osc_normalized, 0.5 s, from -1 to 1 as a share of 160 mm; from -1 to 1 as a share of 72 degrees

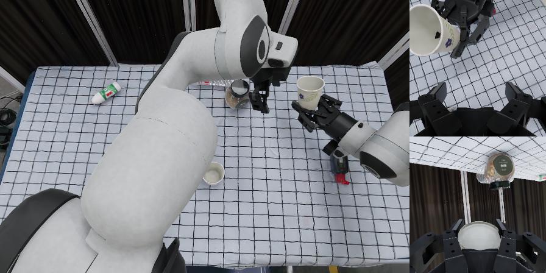R 640 -309 172, 72 66 -21, -66 75 9, 45. L 615 -198 234, -17 -40 -90, -92 38 0, 85. Camera 261 -35 858, 35 2 -94, 3 -100 -1

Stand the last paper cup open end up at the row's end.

[-0.153, 0.145, 0.003, -0.095, -0.087, 0.030, -0.07, 0.000, 0.000, 0.000, 0.000, 0.000, 0.000, -1.00]
